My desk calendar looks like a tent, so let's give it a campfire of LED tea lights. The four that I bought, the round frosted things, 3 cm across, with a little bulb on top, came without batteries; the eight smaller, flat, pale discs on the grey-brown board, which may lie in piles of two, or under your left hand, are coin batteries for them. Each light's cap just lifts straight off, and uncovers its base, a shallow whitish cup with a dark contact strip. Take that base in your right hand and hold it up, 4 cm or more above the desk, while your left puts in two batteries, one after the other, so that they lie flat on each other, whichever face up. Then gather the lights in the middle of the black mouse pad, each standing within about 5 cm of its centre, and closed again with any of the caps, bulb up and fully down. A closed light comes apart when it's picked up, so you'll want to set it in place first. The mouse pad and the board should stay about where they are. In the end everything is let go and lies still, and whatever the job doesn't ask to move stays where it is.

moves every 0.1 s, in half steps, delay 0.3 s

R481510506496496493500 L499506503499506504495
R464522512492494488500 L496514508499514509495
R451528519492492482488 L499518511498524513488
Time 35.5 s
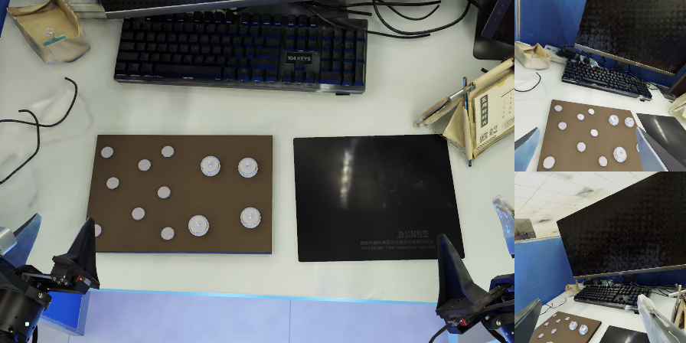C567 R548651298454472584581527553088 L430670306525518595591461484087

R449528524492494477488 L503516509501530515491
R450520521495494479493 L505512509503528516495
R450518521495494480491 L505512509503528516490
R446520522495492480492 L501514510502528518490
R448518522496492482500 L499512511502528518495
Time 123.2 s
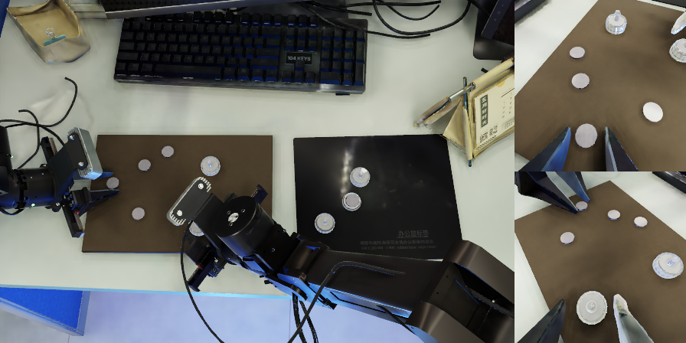C567 R466709316435562545558502581045 L431712335572562532541499409032

R504508499499500498475
R504506499499500498486
R504508499499500498492
R504508499499500498492
R504508499499500498492
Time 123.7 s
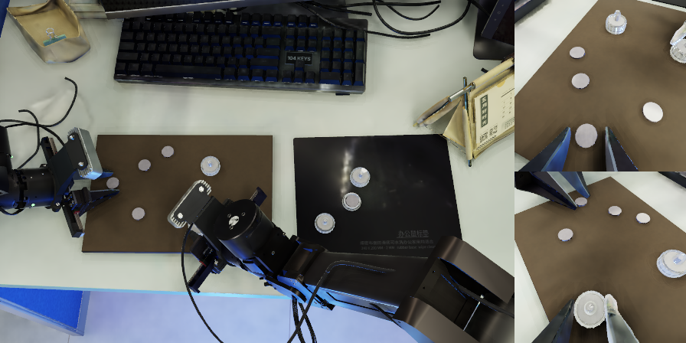C567 R466711316435561545558502581029 L431712335572562532541499409032

R504502499
R504496499
R504484499
R504472499
R520472504497506497490
R538478506495508497490
R561490507492512494490
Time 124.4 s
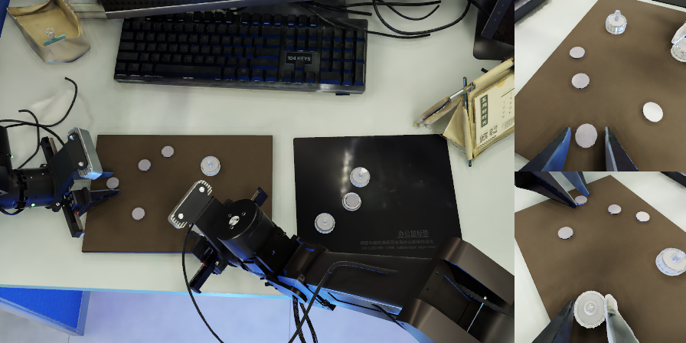C567 R467709316436562545558501581029 L431712335572562532541499409032

R573496505489516493490
R571496503489514493490
R571498505489514493490
R573500505489516493490
R569500504489514493490
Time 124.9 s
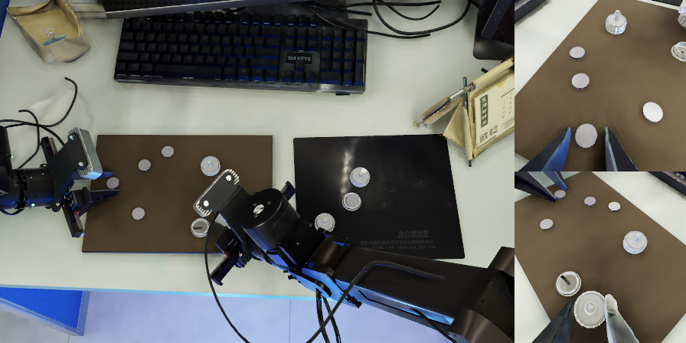C567 R480706318443567547565502576029 L431712335572562532541499409032

R571500503489514493490
R575500502489514493490
R570500502489514493490
R568500502489512493490
R572502501489512493490
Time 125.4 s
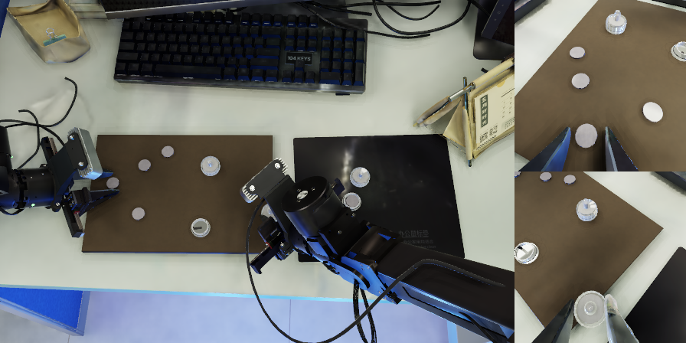C567 R496706320453573549574502568029 L431712335572562532541499409032

R570502500489512493490
R565504499489510493490
R559504499489510493490
R552504497490508495490
R541504497492506496490
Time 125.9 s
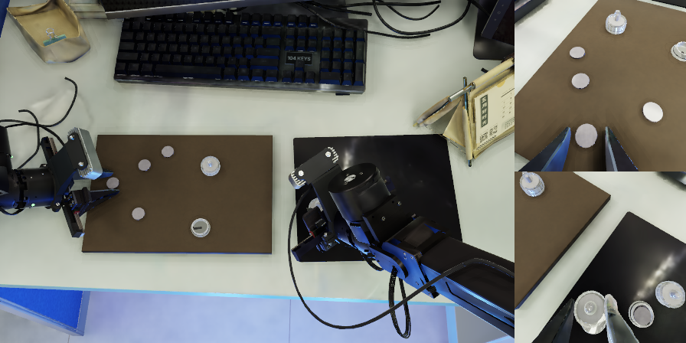C567 R515706322464579549582502557029 L431712335572562532541499409032

R526504495493502498490
R520508495493502498490
R518508496495502497490
R516510497
R513510496496502499490
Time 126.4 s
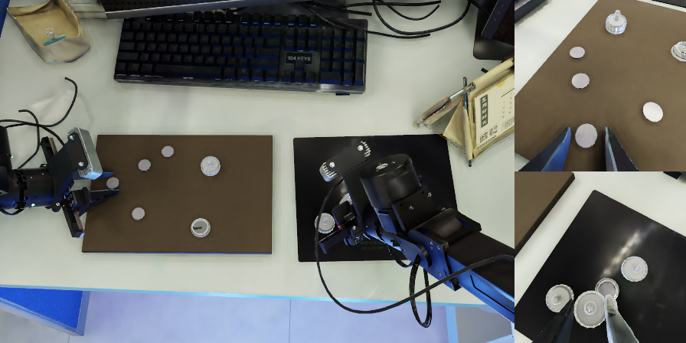C567 R524706322470583548586501552029 L431712335572562532541499409032

R511508496496502499490
R509508497496502499490
R511512496496502499490
R509510495
R503506497
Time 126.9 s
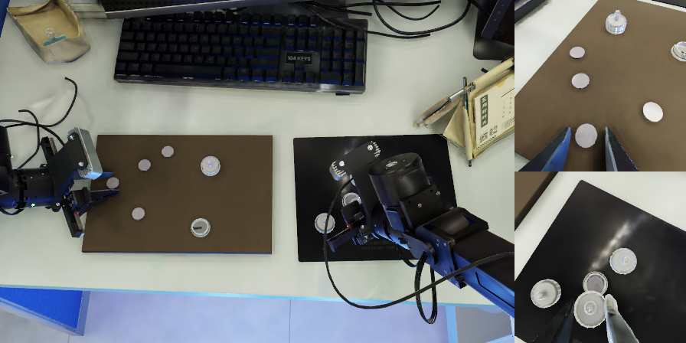C567 R528708323473584547587501549029 L431712335572562532541499409032

hold
R497502497
R497502497
R497502497
hold
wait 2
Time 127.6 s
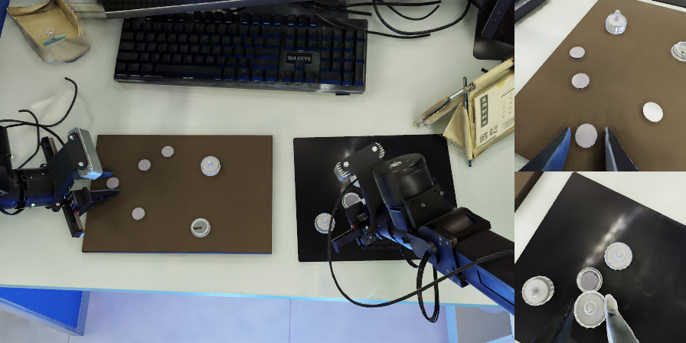C567 R529709322473585546587501548029 L431712335572562532541499409032

hold
R488498515
R475498532
R474500536
R483506531
R493512517
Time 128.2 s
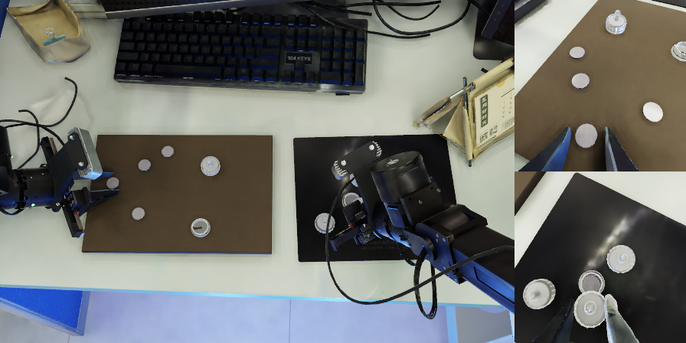C567 R527709325472585546587501549029 L431712335572562532541499409032

R498514507
R503510501
R504506499
R505502496
R506502492
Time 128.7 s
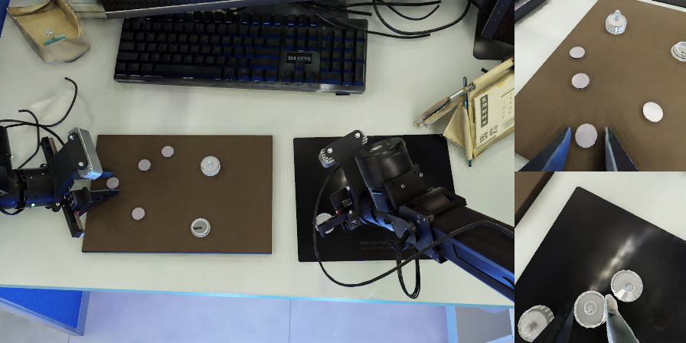C567 R525712328472585545587502550029 L431712335572562532541499409032

R507502489503502501490
R509502489508502504490
R507502489511502507490
R506500492514502510490
R504500494513502508490
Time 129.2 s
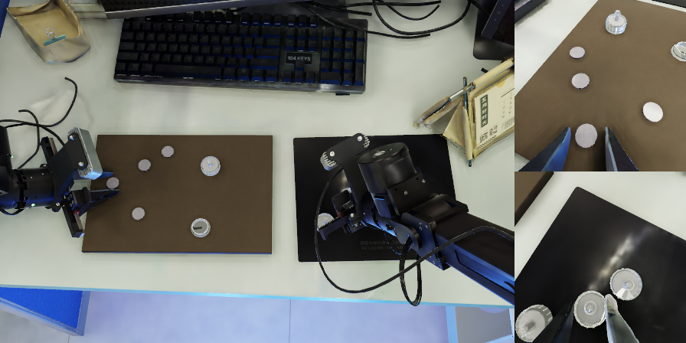C567 R525712328472583548587501549029 L431712335572562532541499409032

R503500497508502506490
R503502497508502506490
R504502494511502507490
R504502494518502511490
R505504496526502514490
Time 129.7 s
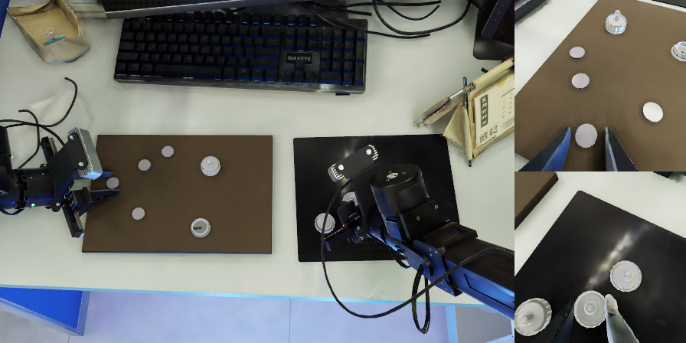C567 R526713326467576557587501549029 L431712335572562532541499409032

R504502499518502511490
R503500501506502506490
hold
hold
hold
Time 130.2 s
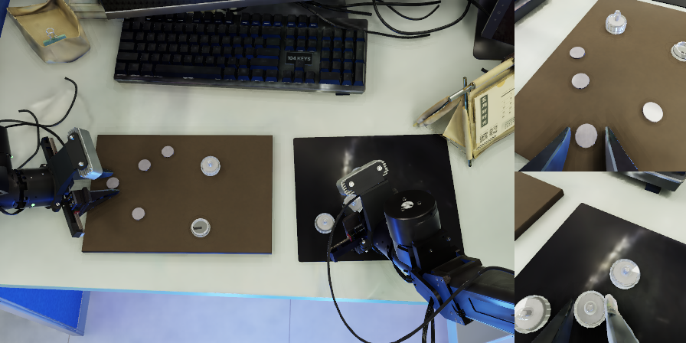C567 R527713325462564566587501549029 L431712335572562532541499409032

hold
R500500500500500500514
R500502500500500500514
R500500500500500500510
hold
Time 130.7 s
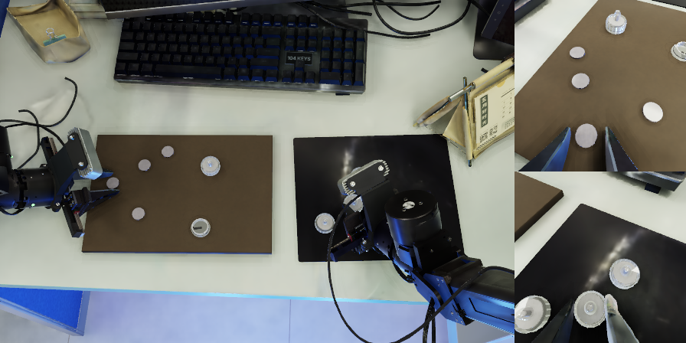C567 R527713325461564566587502549032 L431712335572562532541499409032

hold
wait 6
R500486500
R500472500
R502464499
R503466495
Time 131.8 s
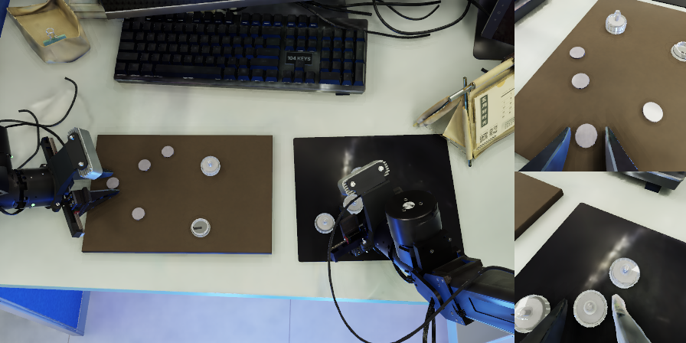C567 R527712325461564567587502549041 L431712335572562532541499409032

R482482491497492497500
R461500490497486497500
R440508484497478499500
R429506484497472499500
R432504487500472500500
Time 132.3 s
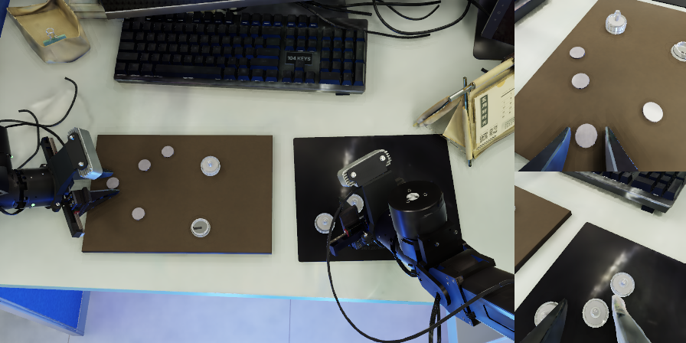C567 R523705325459563566585502552041 L431712335572562532541499409032

R432504487500472500500
R427504484500470500500
R430500488502472499500
R432504485502472499500
R429506484499472498500
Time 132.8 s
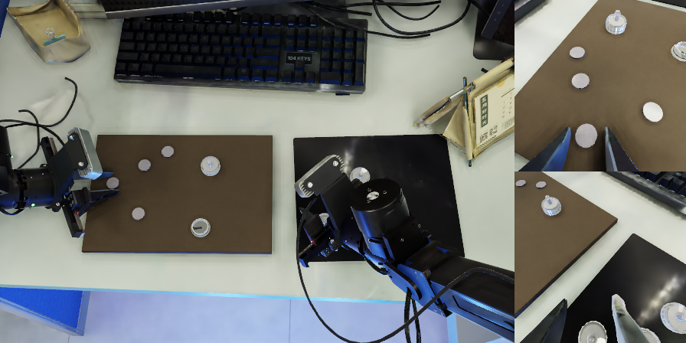C567 R506705323445563555572502569041 L431712335572562532541499409032

R434504484500472500500
R432504485500472500500
R428506482499470498500
R432506481499472498500
R439508483499474498500
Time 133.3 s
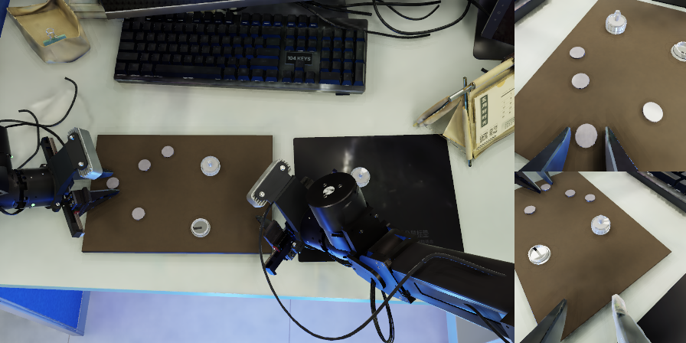C567 R490705321435562544557502582041 L431712335572562532541499409032

R444510485499476498500
R451510485500478500500
R461508486500480500500
R471508489499484498500
R478510491499488498500
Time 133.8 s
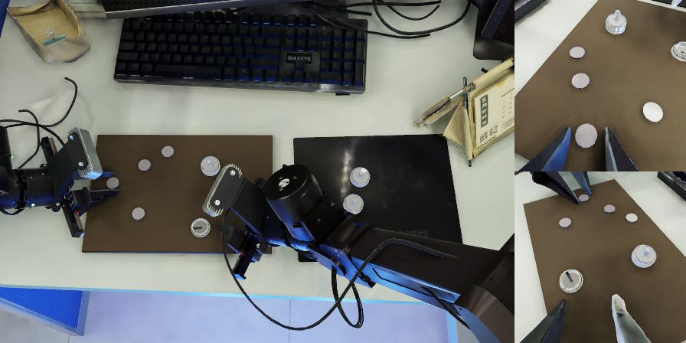C567 R476705318428562532542502591041 L431712335572562532541499409032

R482514491499490498500
R484514491499490498500
R484512491500490500500
R484512491498490501500
R485512492500490500500
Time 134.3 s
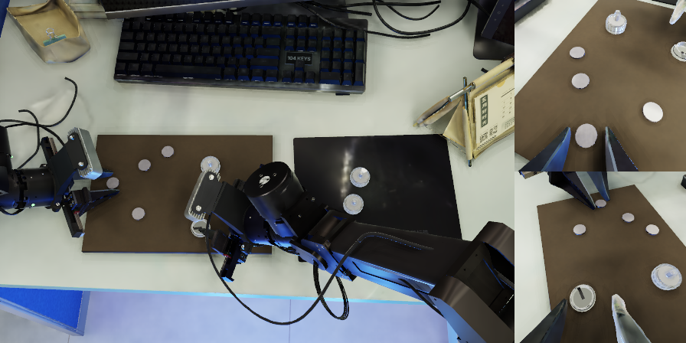C567 R470707317425562525533501594041 L431712335572562532541499409032

R485508494500492500500
R491506492500494500500
R496504493
R496504495
R499504496
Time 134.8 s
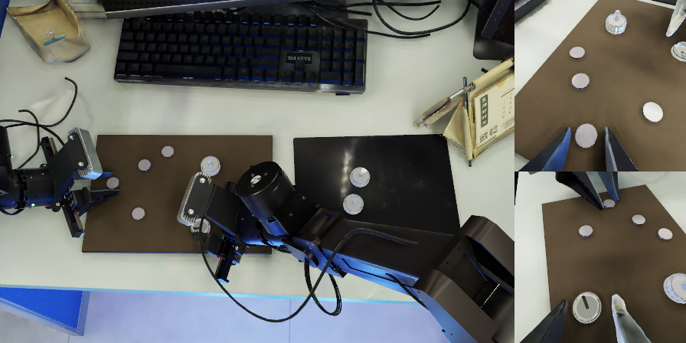C567 R467709317424562522529502596041 L431712335572562532541499409032

R498504494
R497502497
hold
hold
hold
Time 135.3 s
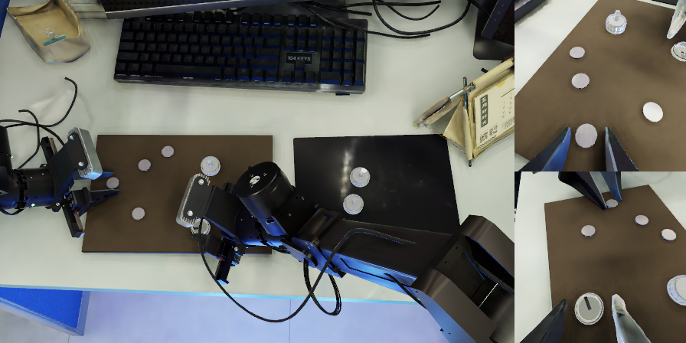C567 R467709316424562521528502596041 L431712335572562532541499409032

hold
R502504499
R503510497
R505516496
R505516496
R504512499
R502506499
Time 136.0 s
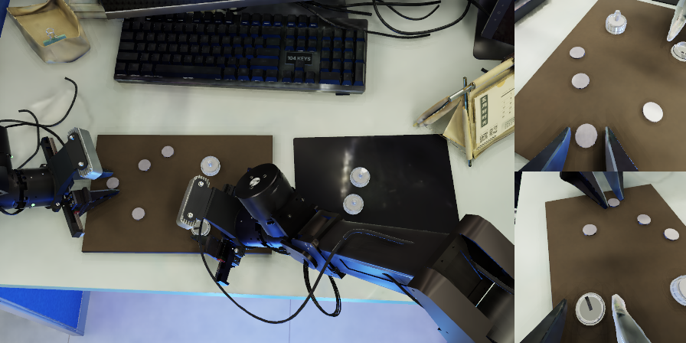C567 R467711316424561521527502596041 L431712335572562532541499409032

hold
hold
hold
R502504499
hold
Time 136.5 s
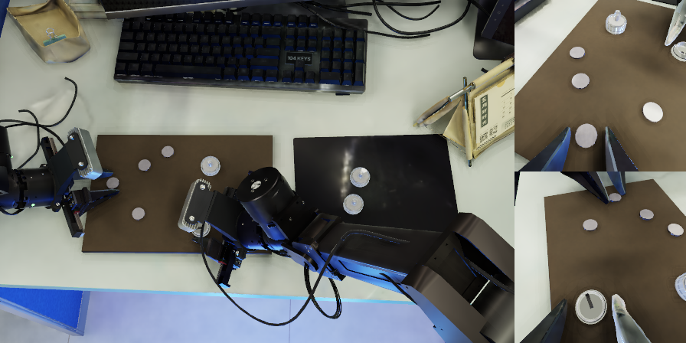C567 R467712316424561521527502596041 L431712335572562532541499409032

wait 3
R500500500500500500473 L500500500501500502479
R500500500500500500473 L500500500501500502479
R501500502500500500485 L501500497497500499489
R503502501499500498492 L503500495497500497494
R502500499499500498492 L503500495497500497494
R500500500499500498492 L503500497497500499494
R500492500 L503492497497500499504
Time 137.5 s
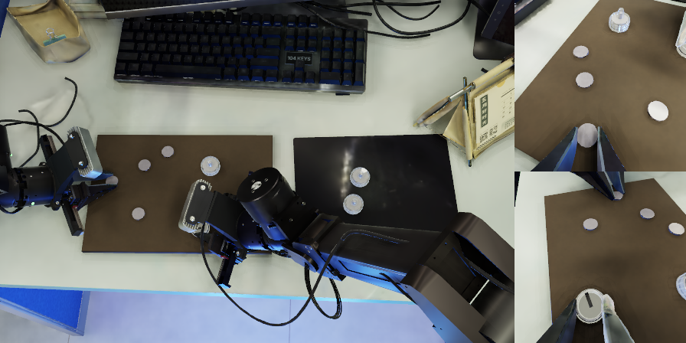C567 R467712316424561521527502596024 L431712335571562533541501409018

R502484499 L503484497
R502468499501492502490 L506456498499508496500
R501452502502484506490 L509428501504516494500
R510438516503472509490 L538394500511526488500
R523432524501466510490 L564374502518532483500
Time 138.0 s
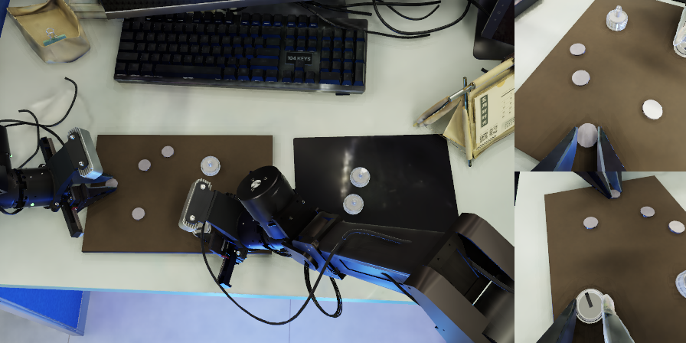C567 R468711315424562519526502597024 L430712333569567528541495409018

R527454525501470508490 L583402495516530480500
R523480518502476506490 L586434492514524478500
R519496513499480504490 L587452494514522480500
R513500506499488503490 L563454504514514480500
R504498499499492503490 L563458506516514480500
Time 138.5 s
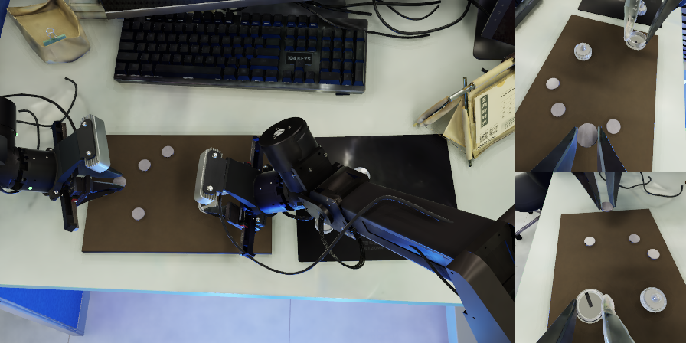C567 R472699322418557505507502600024 L441698328574567512522493403018

R498496494 L571460503516514478500
R497496497 L578460501514516478500
R497498499 L567460505514514478500
R499498498 L547460509514510478500
L541460509514508478500
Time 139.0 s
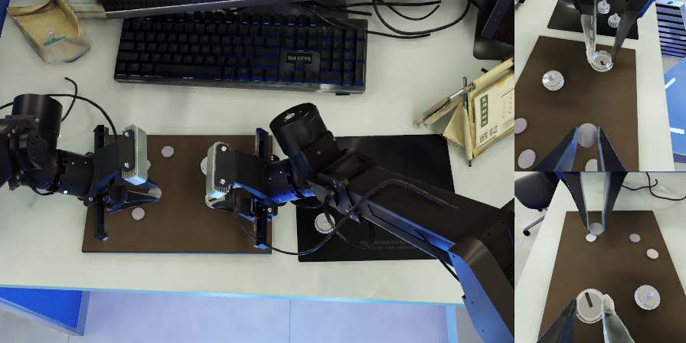C567 R474700323417556500502502600024 L455697324576565503510493401018

L541460509512508479500
L543460509512510479490
L538458512512508479504
L536460513512506479500
L536460513511506477500
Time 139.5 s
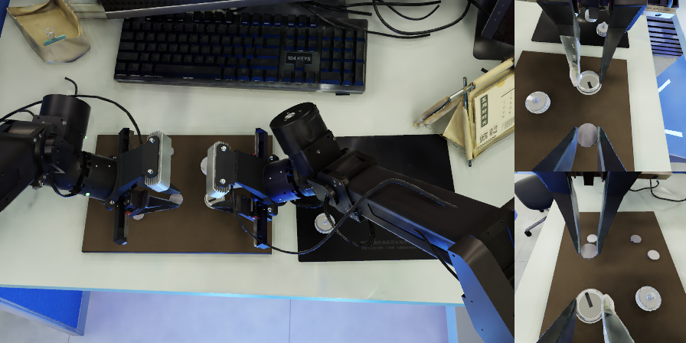C567 R474700323417556499501502600024 L461697322576565499504493400018

L535462511511508477500
L535462511511508477500
L532460513512506479490
L526460514512504479490
L522460514510504480504
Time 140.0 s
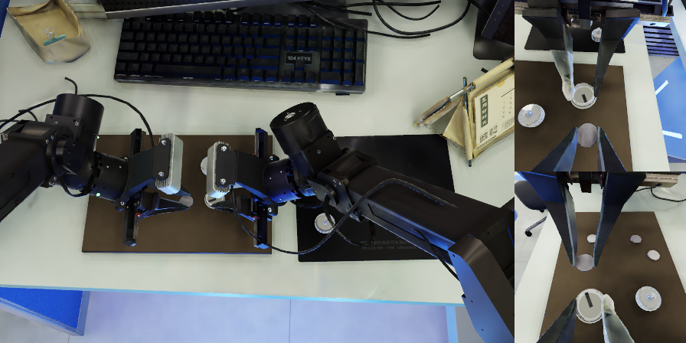C567 R474700323417556499501502600024 L464697321576564497501493400019

L520460514510504480500
L520460514510504480500
L520460514512504479500
L518468509509504482500
L513476506506502487500
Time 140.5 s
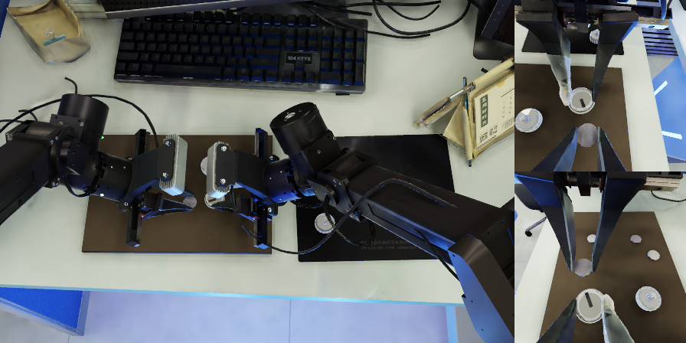C567 R474700323417556499501502600024 L465696321577563497501494400019

L508486504504502492500
L503492501
hold
hold
hold
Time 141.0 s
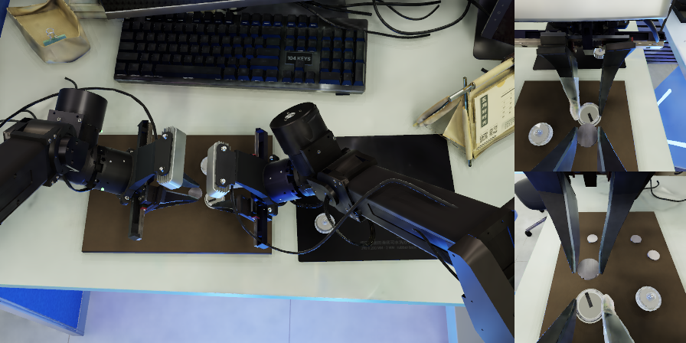C567 R474700323417556499501502600024 L467693323582558498499498400019

hold
L511500501
L519500500
L522500501
L513502502
L510508503
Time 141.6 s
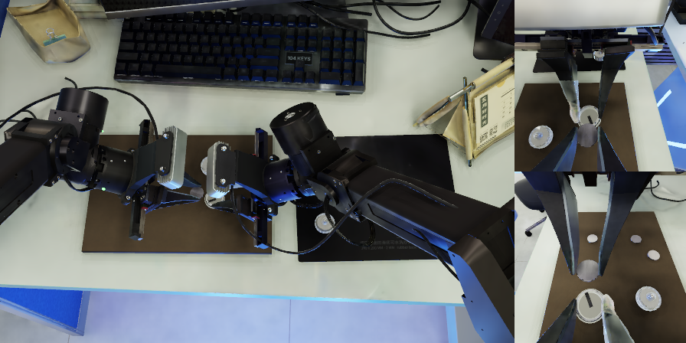C567 R474700323417556499501502600024 L469692323582557498498499400019

L509512501
L511514501
L511516502
L508516504
L501514504
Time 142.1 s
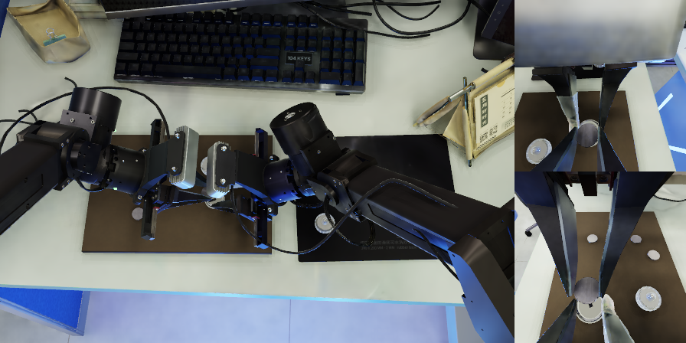C567 R474700323417556499501502600024 L472692323583556498498499400019

L497512503
L496512501
L496512501
L497510503
L499506503
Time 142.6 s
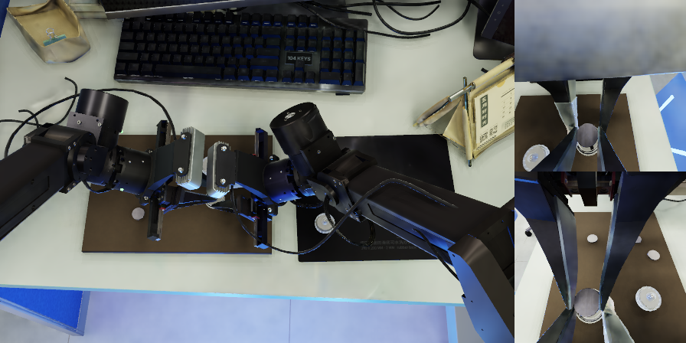C567 R474700323417556499501502600024 L474693323583556498498499400019

L498504501
hold
hold
hold
L500500500500500500515
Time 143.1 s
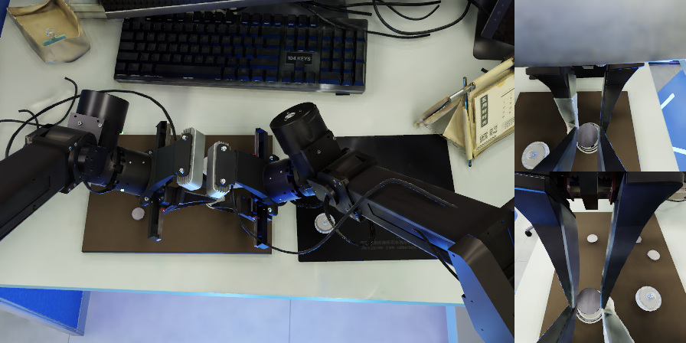C567 R474700323417556499501502600024 L474694323582557498499499400019

L500500500498500501515
L500500500500500500509
hold
hold
hold
L485494501
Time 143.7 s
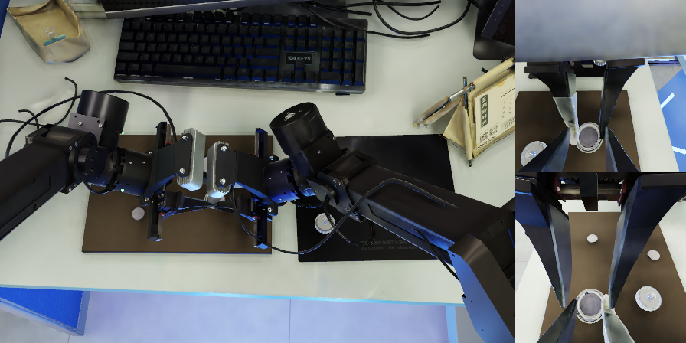C567 R474700323417556499501502600024 L474694323582557498499498400032

L473488501
L461492498
L461500496500502500500
L449508492
L436514492500502500500
L444512491
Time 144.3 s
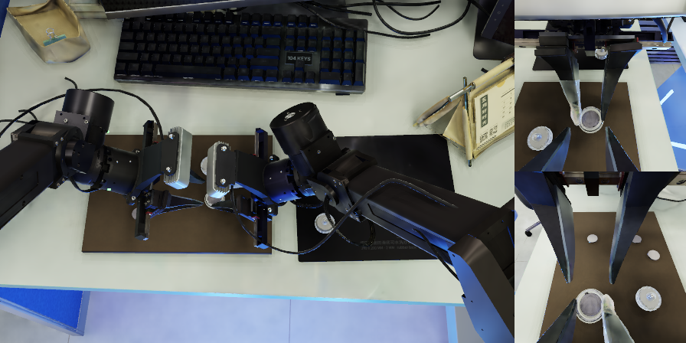C567 R474700323417556499501502600024 L467694323581559499500498400032

L447516493500504500500
L441522493501504502500
L444522491
L457530491
L468536494501504502500
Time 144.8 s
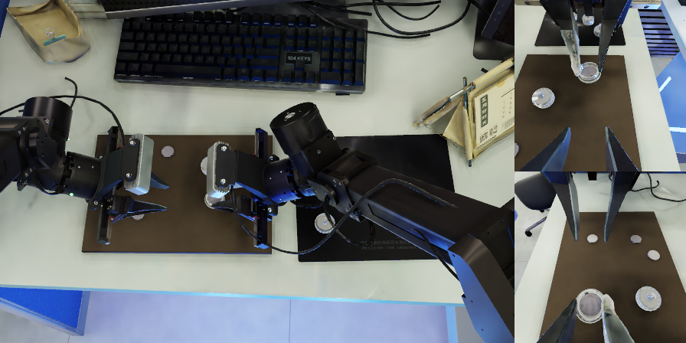C567 R474700323417556499501502600024 L454698323580560499500498400032

L473536494
L477530493499502503500
L483522493
L492520494
L499520496
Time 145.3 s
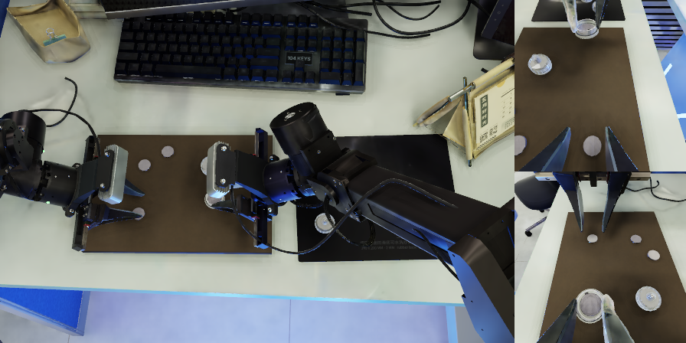C567 R474700323417556499501502600024 L444706322579561499499499400032

L499518496
L499516496499500503500
L498518494
L499518496
L501514496
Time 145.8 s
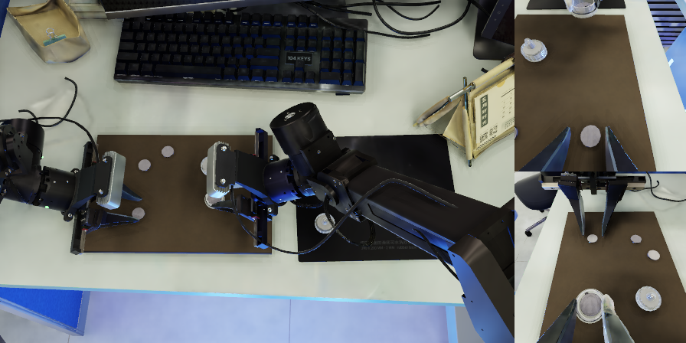C567 R474700323417556499501502600024 L442710322578562499499499400032

L501508496
L501504496
L501504496
L501504496
L501504496
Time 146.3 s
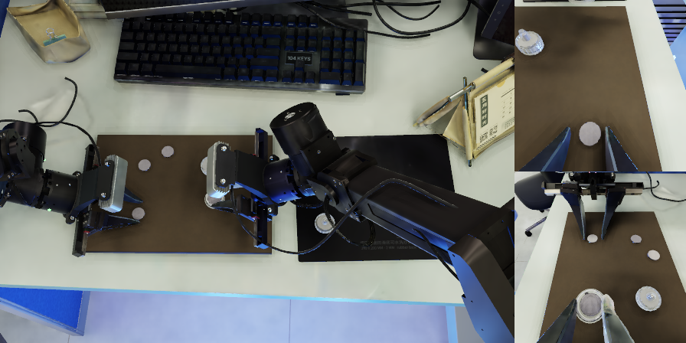C567 R474700323417556499501502600024 L442712322578563499499500400032

L501504496
L499504496
L499504496
L499504496
L499504496
L499504496
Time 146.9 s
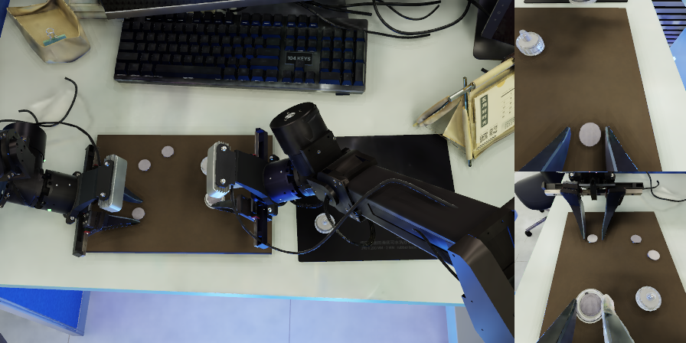C567 R474700323417556499501502600024 L442712322579562499499500400032

L499504496
L499504496
L499502496
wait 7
L497502499499500503479
L497502499501500502479
L498502501500500500489
L498502501500500500494
L499502503500500500494
L499502503500500500494
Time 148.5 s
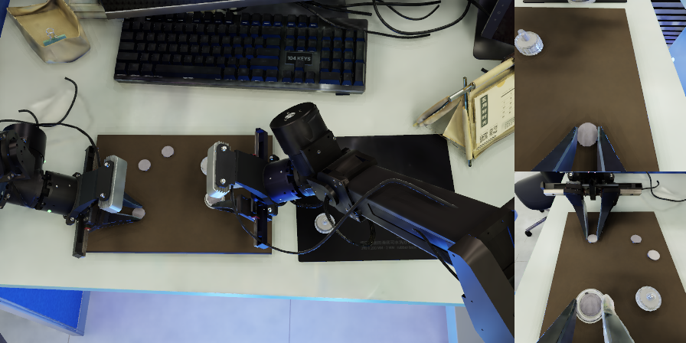C567 R474700323417556499501502600024 L442712322579562499499499400018

L498494501503500501504
L500486500
L503458501502500499500
L506432506502500493500
L536398513503498484500
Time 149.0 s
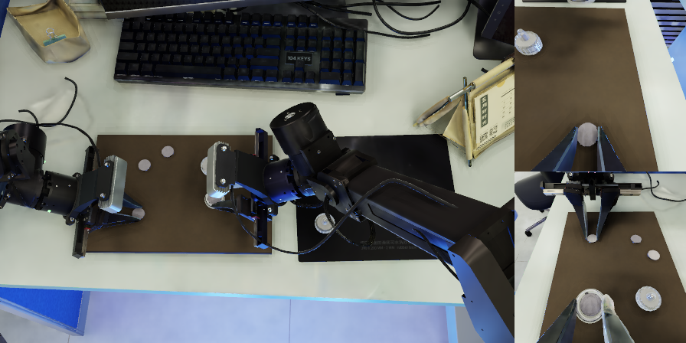C567 R474700323417556499501502600024 L442712321577563498499498400018

L564382514506498481500
L585408515506496479500
L584440516505494477500
L575462517503496478500
L563462519506496479500
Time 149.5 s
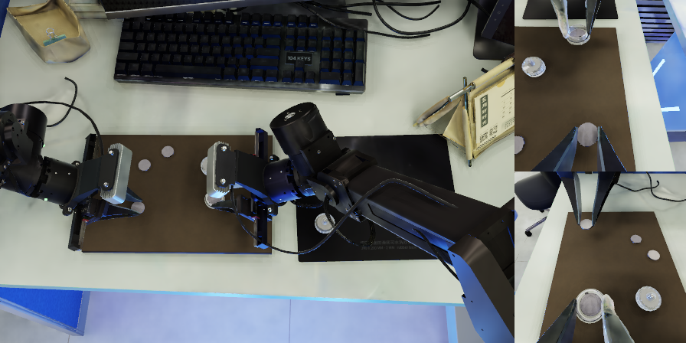C567 R474700323417556499501502600024 L448698320575566495497496400018

L546462516506498479500
L542462513506498479500
L542464511506500479500
L541464509506500479500
L537464509506500479500
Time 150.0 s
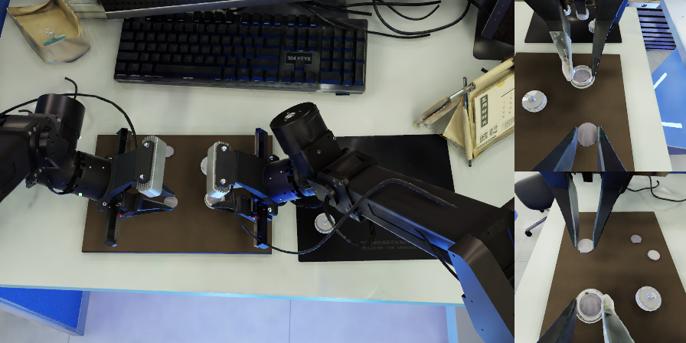C567 R474700323417556499501502600024 L458698321576565496499495400018

L535464509506500479500
L535464509506502481500
L535462509506502481500
L534464507506502481500
L526464508506502481500
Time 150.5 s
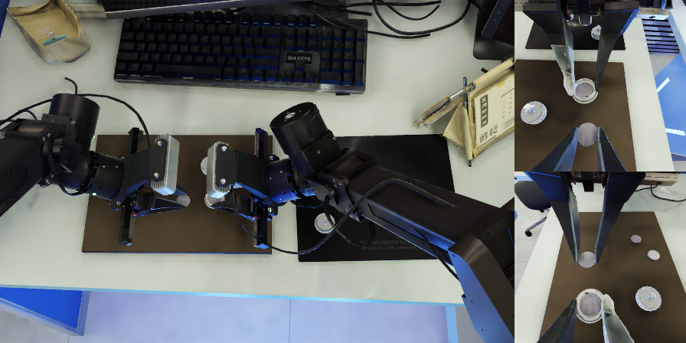C567 R474700323417556499501502600024 L463698322577564497500495400018

L521466506506502481500
L519466506506504481500
L517464507506504481500
L517464507504504482500
L518464504504504482500
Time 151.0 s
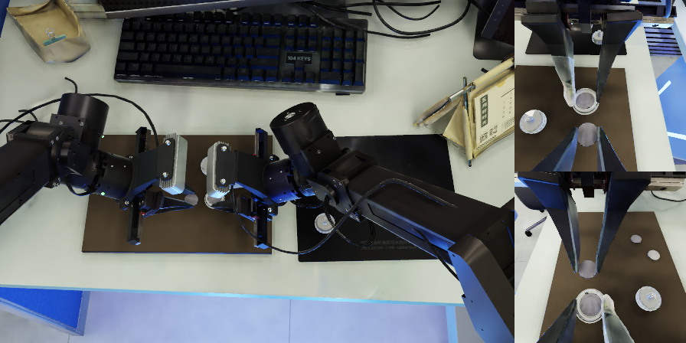C567 R474700323417556499501502600024 L465698322577564498501496400018

L515472501503502484500
L509480501502502489500
L507488502502502493500
L504494501
hold
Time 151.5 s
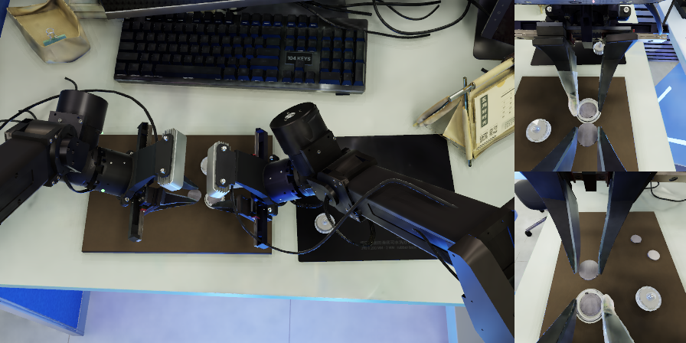C567 R474700323417556499501502600024 L467694323581558498499498400018

hold
hold
L511500501
L519500500
L522500501
